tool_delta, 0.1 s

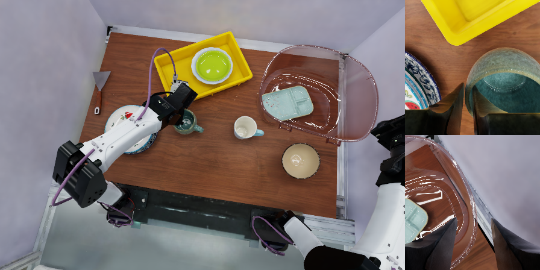R 556 559 137, 57 46 68, 75 4 -66, 44. L -130 723 226, -10 90 42, 97 18 -16, 9. Camera 794, -2 98 21, 100 2 0

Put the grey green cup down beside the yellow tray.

R500500500500500500499 L480495524507496502529
